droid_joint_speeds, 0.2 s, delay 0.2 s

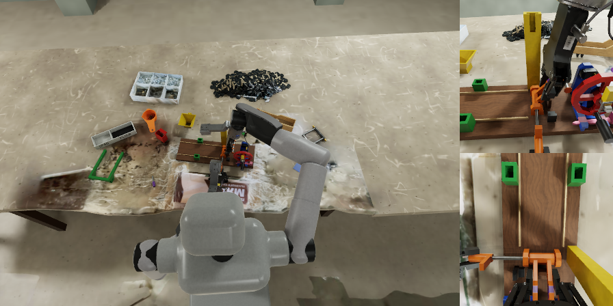R joints 101 22 -105 -73 45 54 59, 495 -29 58, 4 19 -98, 98 -17 1, 26. L joints 1 11 48 -129 -38 50 60, 394 8 30, 84 -16 -51, -19 -98 0, 12. Camera -122 -22 1145, 48 -1 -88, -5 -100 -1

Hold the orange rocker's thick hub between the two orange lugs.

[0.00, 0.00, 0.00, 0.00, 0.00, 0.00, 0.00, 1.00, -0.02, 0.00, -0.02, 0.02, -0.01, 0.00, -0.01, 1.00]
